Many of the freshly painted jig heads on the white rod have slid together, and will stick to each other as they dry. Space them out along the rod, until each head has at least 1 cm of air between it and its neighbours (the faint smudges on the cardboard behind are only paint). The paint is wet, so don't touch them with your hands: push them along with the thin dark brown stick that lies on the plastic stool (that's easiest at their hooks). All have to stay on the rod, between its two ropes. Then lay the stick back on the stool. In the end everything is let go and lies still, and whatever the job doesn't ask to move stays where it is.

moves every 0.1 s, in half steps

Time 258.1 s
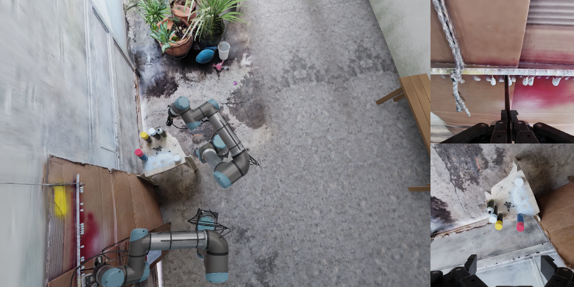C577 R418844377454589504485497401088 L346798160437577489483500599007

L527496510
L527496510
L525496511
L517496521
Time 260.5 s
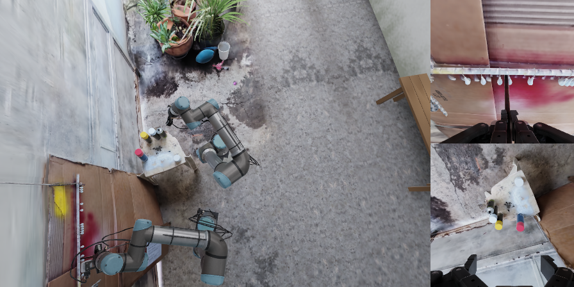C577 R418844377454589504485497401088 L343799174437577489483500599007

L494498530
L496498528
L497498522
L505498518
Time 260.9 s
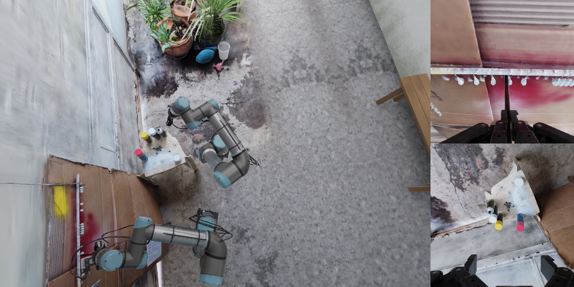C577 R418844377454589504485497401088 L343799177437577489483500599007

L511496511
L512496507
L518492505
L520488505
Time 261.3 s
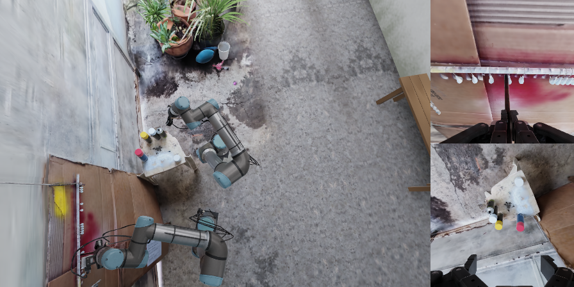C577 R418844377454589504485497401088 L344798178437577489483500599007

L526482504
L530478504
L534476506
L534472506
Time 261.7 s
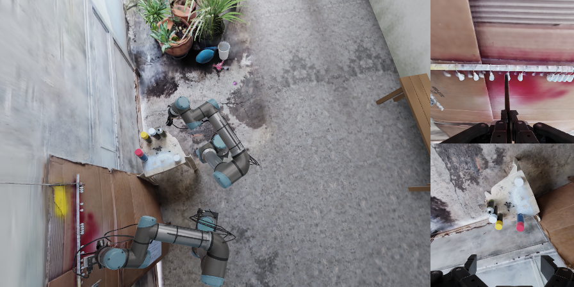C577 R418844377454589504485497401088 L347796179437577489483500599007

L526478504
L518484503
L512490501
L506492502
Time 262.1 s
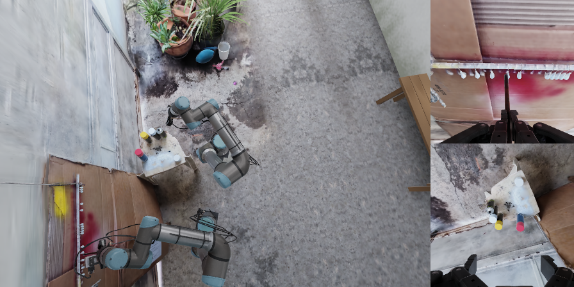C577 R418844377454589504485497401088 L350795179437577489483500599007

L504494500
L502496500
L502496500
hold
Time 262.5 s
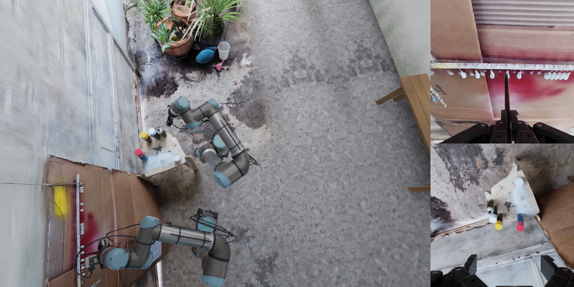C577 R418844377454589504485497401088 L350794179437577489483500599007

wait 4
L488506531
L468518602
L452528673
L451532693
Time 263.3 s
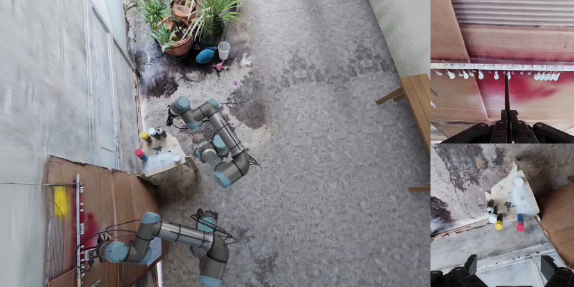C577 R418844377454589504485497401088 L347795189436576489483500599007

L463524658
L478516607
L489510559
L496506528
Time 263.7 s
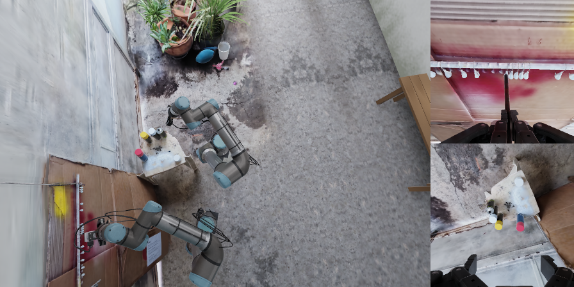C577 R418844377454589504485497401088 L344798204436576489483500599007

L497504514
L498502506
hold
hold
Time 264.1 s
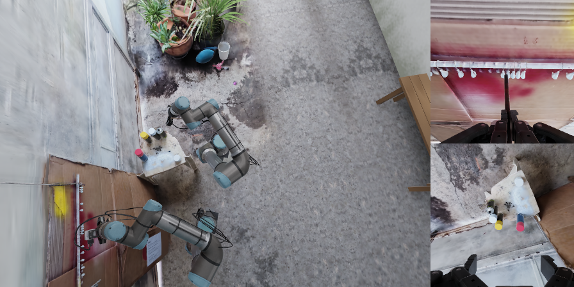C577 R418844377454589504485497401088 L343798205436576489483500599007

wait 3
L494500498
L490502499
L484502499
L482502499
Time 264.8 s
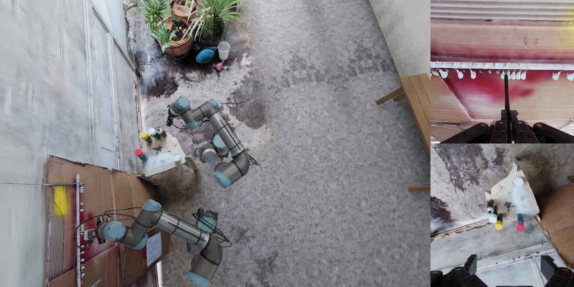C577 R418844377454589504485497401088 L342798205437577489483500599007

L480502497
L480502497
L478502495
L478502495
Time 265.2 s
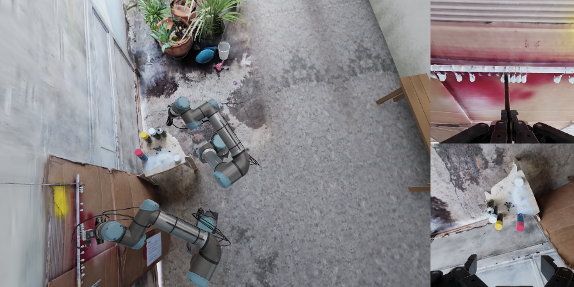C577 R418844377454589504485497401088 L340799205437577489483500599007

L485502485
L492500474
L500500464
L504500458
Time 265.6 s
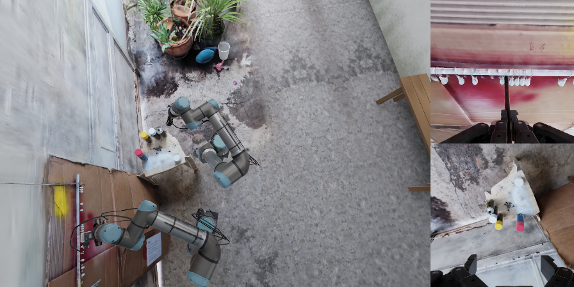C577 R418844377454589504485497401088 L339799202437577489483500599007

L505500454
L506500460
L506500464
L506500468
